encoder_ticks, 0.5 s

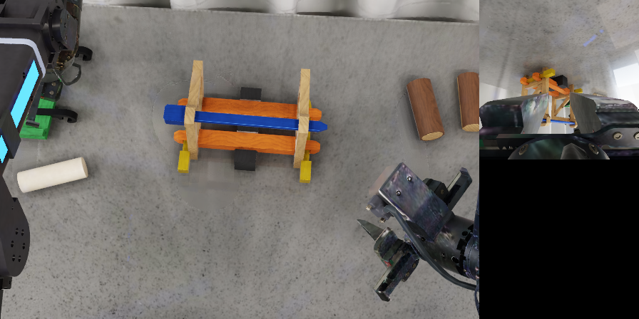R joints 0 104 39 8 -37 -41, 358 -154 123, 45 57 -69, -78 62 1, 29. L joints -2 170 148 -55 -25 -82, 585 300 35, 22 39 -89, -97 16 -17, 16. Camera 163 2 834, 35 1 -94, 2 -100 0
2048,3228,2497,2135,1633,1582,29,2028,3982,3732,1419,1767,1117,16

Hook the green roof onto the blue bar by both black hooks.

2048,3228,2497,2135,1633,1582,30,2023,3914,3638,1455,1760,1126,0
